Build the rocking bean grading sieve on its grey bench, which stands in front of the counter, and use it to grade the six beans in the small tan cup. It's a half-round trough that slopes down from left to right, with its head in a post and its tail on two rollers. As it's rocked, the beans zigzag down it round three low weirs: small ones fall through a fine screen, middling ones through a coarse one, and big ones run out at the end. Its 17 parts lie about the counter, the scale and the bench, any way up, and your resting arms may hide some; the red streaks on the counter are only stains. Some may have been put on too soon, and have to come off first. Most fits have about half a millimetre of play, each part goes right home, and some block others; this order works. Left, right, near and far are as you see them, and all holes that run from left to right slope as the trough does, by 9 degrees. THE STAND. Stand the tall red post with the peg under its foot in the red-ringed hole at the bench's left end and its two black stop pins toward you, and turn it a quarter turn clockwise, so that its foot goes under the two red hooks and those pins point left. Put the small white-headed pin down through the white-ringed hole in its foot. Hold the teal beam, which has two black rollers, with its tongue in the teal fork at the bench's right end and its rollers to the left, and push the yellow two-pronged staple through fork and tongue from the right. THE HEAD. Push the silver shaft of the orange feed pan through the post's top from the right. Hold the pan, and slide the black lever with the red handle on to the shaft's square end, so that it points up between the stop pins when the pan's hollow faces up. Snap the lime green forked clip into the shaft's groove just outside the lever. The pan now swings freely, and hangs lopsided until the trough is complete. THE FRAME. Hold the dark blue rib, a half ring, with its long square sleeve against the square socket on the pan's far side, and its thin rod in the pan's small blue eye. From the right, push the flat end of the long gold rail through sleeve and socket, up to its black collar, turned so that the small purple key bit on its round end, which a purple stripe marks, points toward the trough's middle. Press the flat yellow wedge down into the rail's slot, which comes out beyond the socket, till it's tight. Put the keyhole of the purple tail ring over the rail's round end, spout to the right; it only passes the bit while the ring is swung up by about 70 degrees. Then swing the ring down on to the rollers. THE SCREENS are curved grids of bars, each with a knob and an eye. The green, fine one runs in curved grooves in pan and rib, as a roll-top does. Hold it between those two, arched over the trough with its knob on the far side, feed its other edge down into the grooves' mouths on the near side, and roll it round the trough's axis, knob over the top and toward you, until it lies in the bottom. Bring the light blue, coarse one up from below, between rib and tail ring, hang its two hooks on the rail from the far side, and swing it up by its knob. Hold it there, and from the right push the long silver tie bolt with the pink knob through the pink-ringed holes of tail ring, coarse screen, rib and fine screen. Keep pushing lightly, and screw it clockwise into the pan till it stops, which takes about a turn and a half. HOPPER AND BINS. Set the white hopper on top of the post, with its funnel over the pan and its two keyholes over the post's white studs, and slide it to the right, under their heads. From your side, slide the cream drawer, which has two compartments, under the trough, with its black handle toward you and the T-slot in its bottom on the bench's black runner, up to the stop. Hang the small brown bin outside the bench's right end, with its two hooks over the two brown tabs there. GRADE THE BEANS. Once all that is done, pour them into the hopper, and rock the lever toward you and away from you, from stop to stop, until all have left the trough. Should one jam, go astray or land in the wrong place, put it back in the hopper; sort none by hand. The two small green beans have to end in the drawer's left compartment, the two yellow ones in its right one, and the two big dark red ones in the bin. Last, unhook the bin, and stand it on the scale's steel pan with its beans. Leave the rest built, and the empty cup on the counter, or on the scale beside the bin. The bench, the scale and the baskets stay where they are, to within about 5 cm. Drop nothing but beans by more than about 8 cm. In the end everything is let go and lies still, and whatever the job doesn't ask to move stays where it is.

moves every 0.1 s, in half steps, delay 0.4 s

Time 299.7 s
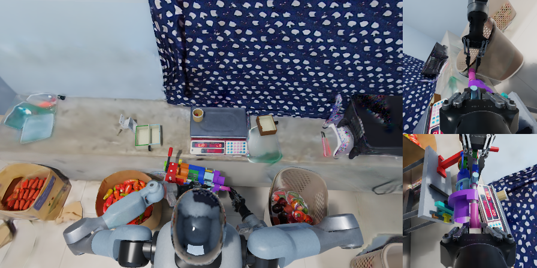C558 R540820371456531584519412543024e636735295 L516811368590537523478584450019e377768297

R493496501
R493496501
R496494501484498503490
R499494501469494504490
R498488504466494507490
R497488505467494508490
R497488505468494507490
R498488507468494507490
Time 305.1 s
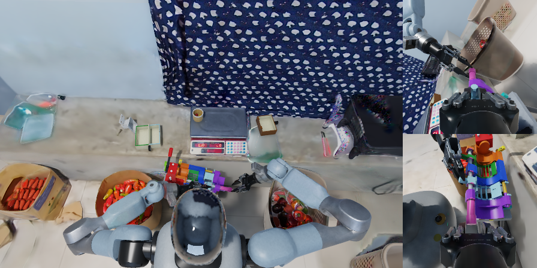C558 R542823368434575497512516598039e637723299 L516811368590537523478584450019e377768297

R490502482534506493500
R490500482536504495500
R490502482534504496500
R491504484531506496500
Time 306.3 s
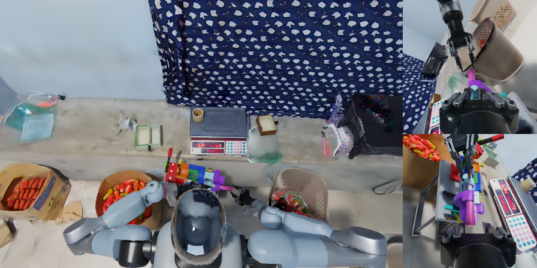C558 R542819370449555567522433571039e639720279 L516812368590537522478584450019e377768297

R499514490534506493500e486572523
R503514492534508493500
R502514493533506492500
R502512496533506492500
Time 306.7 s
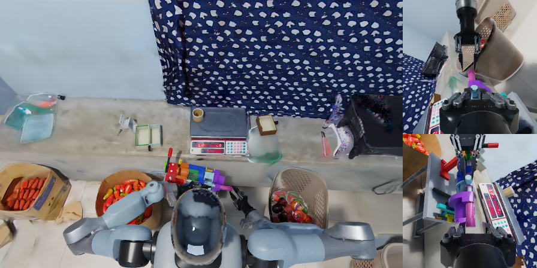C558 R542818370454539580521418553039e638728286 L516812368590537522478584450019e377768297

R502512496534506493500
R500510497536506492500
R501510501536508492500e466578483
R501510504536508492500e465578470
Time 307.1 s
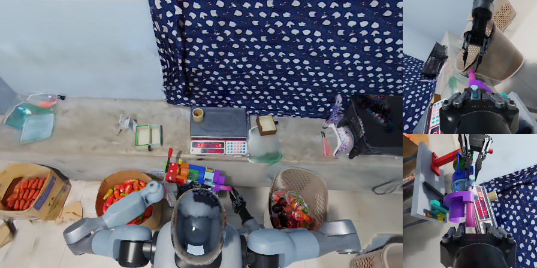C558 R542817369460519590519406528039e634743291 L516812368590537522478584450019e377768297

R504510504536508492500
R504508507537508491500
R502506509537508491500e455570444
R502504509536508492500
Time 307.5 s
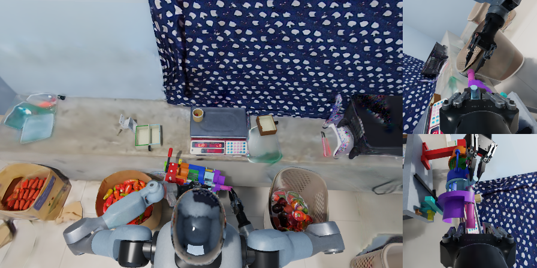C558 R541816369464495593516401501039e627759292 L516812368590537522478584450019e377768297

R509504508536510492500
R509502508537510494500e419576404
R512504505520508495460e444546435
R515506505504508499460
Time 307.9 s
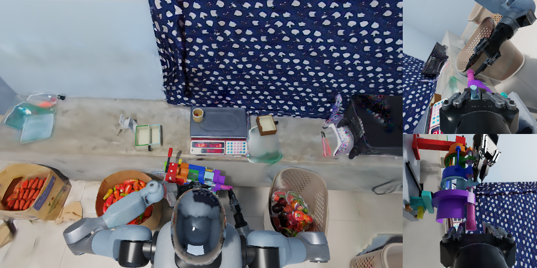C558 R540815370467472590510404473039e618773284 L516811368590537523478584450019e377768297

R508498500501502499472
R507496502501502499476
R507496502501502499476
R507496502501502501476
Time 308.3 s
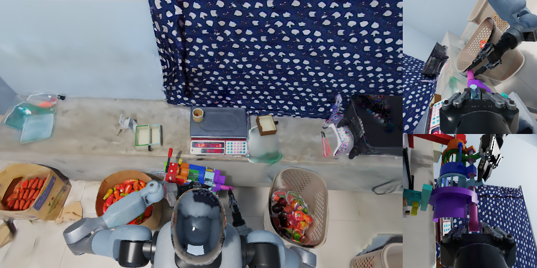C558 R540815370470456585505410456026e607785270 L516811368590537522478584450019e377768297

R507496502
R507496502
R507496502
R507496502
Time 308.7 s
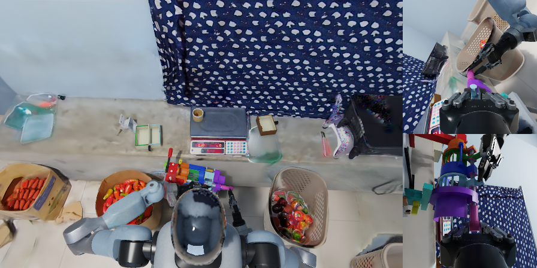C558 R541815370470456585505410456024e608784270 L516811368590537522478584450019e377768297

R507496502
R505496503
R505496503
R507496502
R500496503484498503490
R494498503468494507490
R493494498464494508490e546450461
R492494497464494508490e542450460
R496492496464494508490
R496490498465492509490
R493492498465492509490
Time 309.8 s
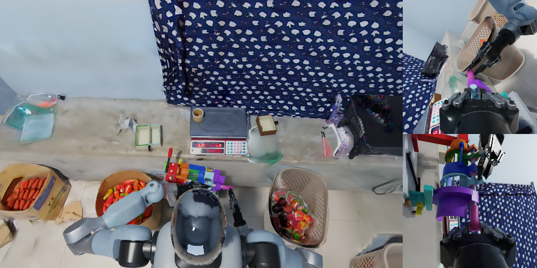C558 R541816371469469590508405470024e613779268 L516812368590537523478584450019e377768297

R493492498464492508490
R492492497464492508490e536440495
R492492497465494509490e531442496
R493494498464494511490
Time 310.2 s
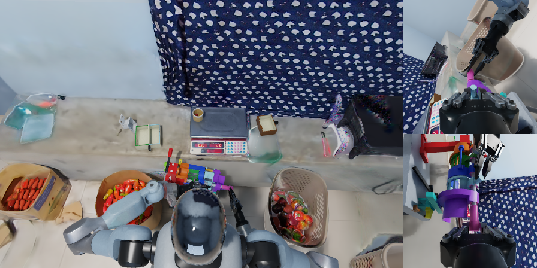C558 R541818372466492594513401496024e622767264 L516812368590537522478584450019e377768297

R493492498464492508490
R492490500466492507490
R492492500466492507490
R493492501465492509490
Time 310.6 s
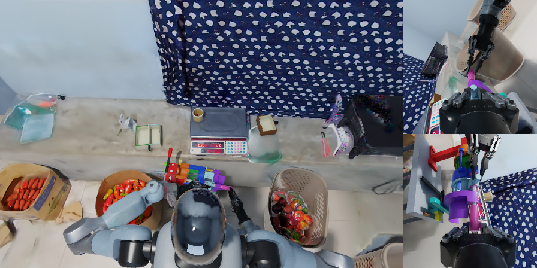C558 R540819372461515591518404524024e630755265 L516812368590537523478584450019e377768297

R493492501465492509490
R493492501466492507490
R493492501466492507490
R494494500466492507490
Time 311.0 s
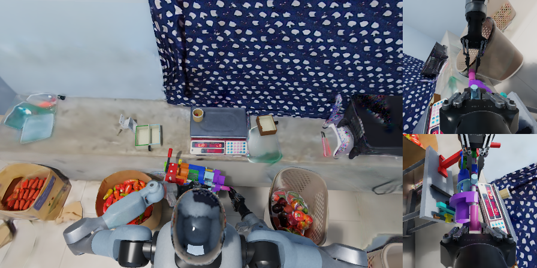C558 R540821371456537582521416549024e635741269 L516812368590537522478584450019e377768297

R494494500466492507490
R494494500467492508490
R494494500467492508490
R496496501466492507490
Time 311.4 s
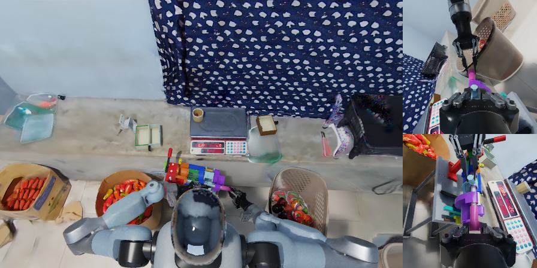C558 R539822370449557565522436574024e638730272 L516812368590537522478584450019e377768297

R496496501466492507490
R496496501466494507490
R496498501466494507490
R497498503466492507490
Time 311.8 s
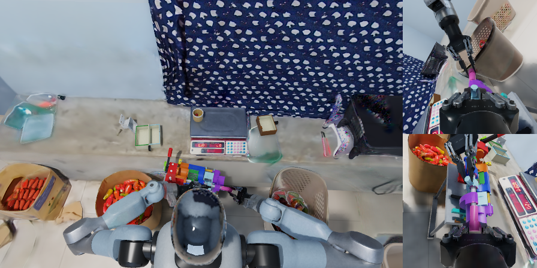C558 R539823369443567548521456587024e639727274 L516812368590537522478584450019e377768297

R497498503466492507490e483568529
R496498501464494508490e481568536
R496500501464494508490
R496500501464494508490
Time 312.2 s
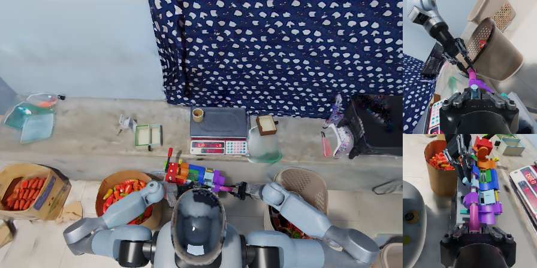C558 R538824368439575526517481597024e638734278 L516812367590537522478584450019e377768297

R496500501464494508490
R496500501464494508490
R496500501464494508490
R497500500464494508490
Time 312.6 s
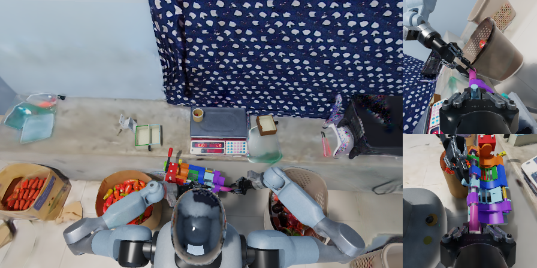C558 R538824366434575502513508599024e634747286 L516812368590537522478584450019e377768297

R497500500463494506490e478500574
R497500500463492506490e477492577
R497500500463492506490
R497502500477496504490
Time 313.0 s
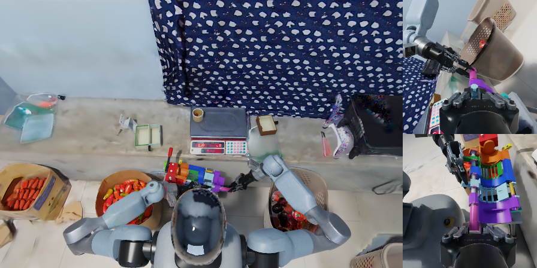C558 R537824365431570480507534594024e629754298 L516812368590537522478584450019e377768297

R497502500493500501490
hold
R496500498
R496500498
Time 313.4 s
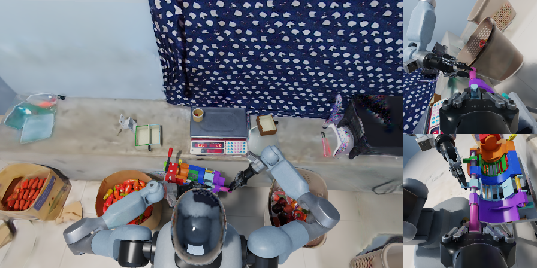C558 R537823364429559461501556583024e624754311 L516812368590537522478584450019e377768297

R496500498
R496500498
hold
R494498500
R490496501
R487494501
R484494503500498500490e503472521
R486494502e503472521
R500500500500500500490
hold
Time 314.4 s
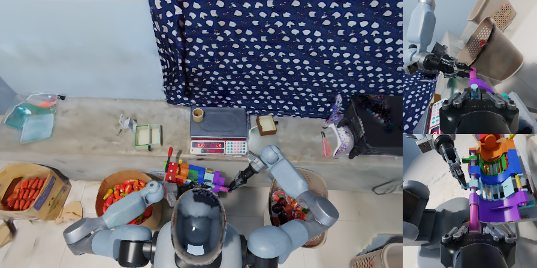C558 R537823364430559460502558582024e624753313 L516812368590537523478584450019e377768297

hold
hold
hold
R497500500500498500518
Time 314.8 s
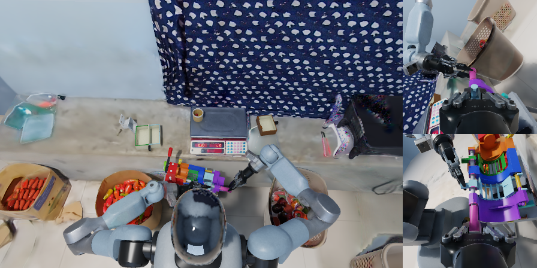C558 R537823364430559460502558582024e624750314 L516812368590537522478584450019e377768297

R497500500500498500518
R499500499500500500515
R503500497499500499505
hold
hold
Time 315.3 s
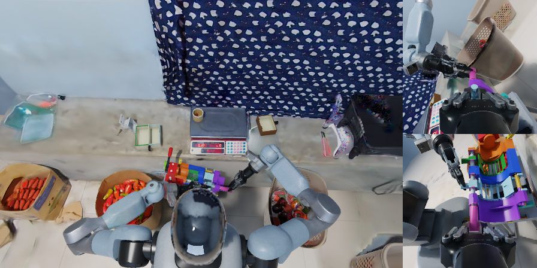C558 R536823364430559460502558582031e625750314 L516812368590537522478584450019e377768297

hold
hold
hold
R503502500516502497500
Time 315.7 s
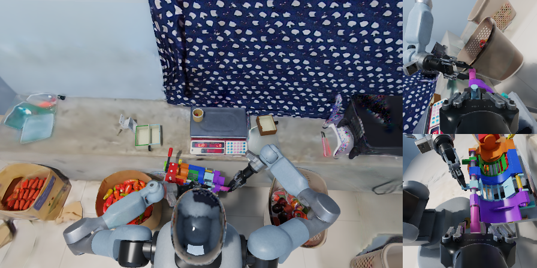C558 R536823364430559460502558581041e625750314 L516812368590537523478584450019e377768297

R507502499531506496500
R506496492537504496500
R503496489536504495500e537456440
R501494489536504495500e533452441
R504498486536502495500
R498498486534502496500
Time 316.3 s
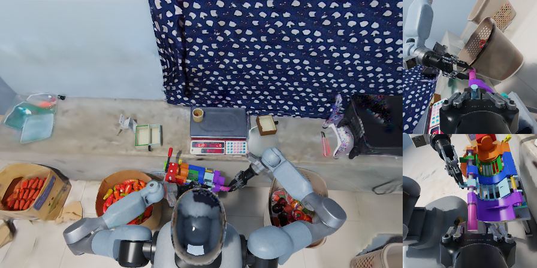C558 R538824366431566471507545589041e628747308 L516812368590537523478584450019e377768297

R499498487534504496500
R498498489536504495500
R495500488534504493500
R492498488534504493500
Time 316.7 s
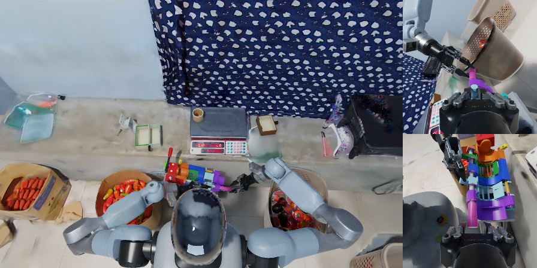C558 R540824367433574493512519597041e635738295 L516812368590537523478584450019e377768297

R492500485533504495500
R492500485533504495500
R492500485533504495500
R492500485533504495500
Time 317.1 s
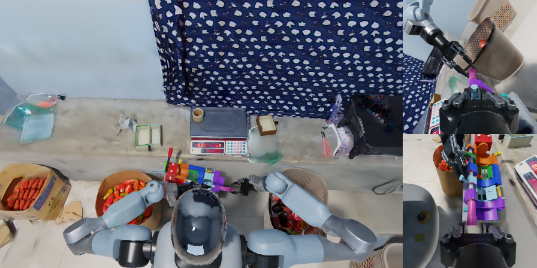C558 R541824368437576517517491598041e638730284 L516812368590537523478584450019e377768297

R494502484533504495500
R494502484531504496500
R494504484531506496500
R495504488533506495500
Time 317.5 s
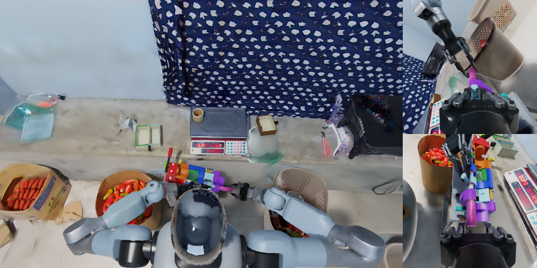C558 R541823370442571540519464591041e639723277 L516812368590537523478584450019e377768297

R494506487531506496500
R495506488531506496500
R499510490532506493500
R500510492532506493500
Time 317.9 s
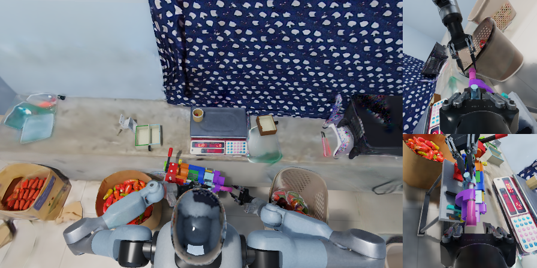C558 R542821370448560560520440578041e639722276 L516812368590537523478584450019e377768297

R500510492533506495500
R503512492533508495500
R505514493532508493500e482570486
R503512495532506493494e478572482
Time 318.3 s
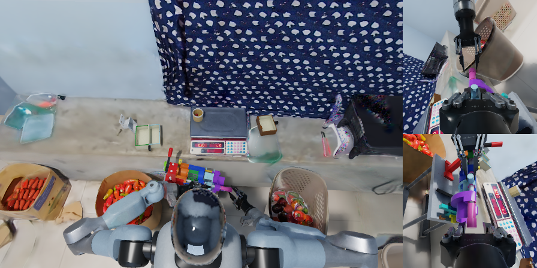C558 R541820370452544576520421558041e638730277 L516812368590537522478584450019e377768297

R507510499534508493494
R505510503534508493500
R504512504533508492500
R504510504535508491500
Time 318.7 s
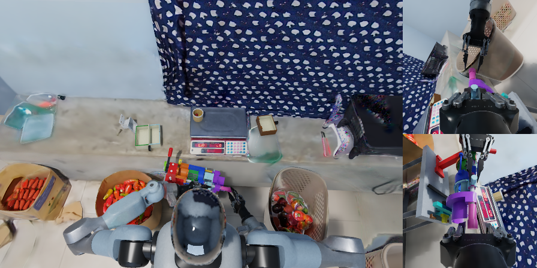C558 R540818370457524587519408535040e635744276 L516812368590537522478584450019e377768297

R504508504536508492500
R505506506534508493500
R505506506533508492500e452564473
R507508505519504494500e470538473
